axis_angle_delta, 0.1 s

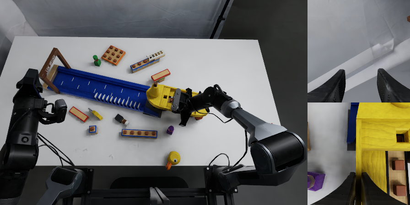R 274 -112 90, 11 48 -87, 97 -25 -1, 6. L 256 323 392, 98 17 -14, -21 46 -87, 38. Camera -6 2 851, 38 -2 -92, -1 -100 2

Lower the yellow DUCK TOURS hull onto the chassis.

right position: 0.2 -0.1 0.0; rotation: 0.48 -0.76 -0.43 0.4; gripper: 0.0
left rotation: 0.59 -0.81 -0.04 0.1; gripper: 3.7
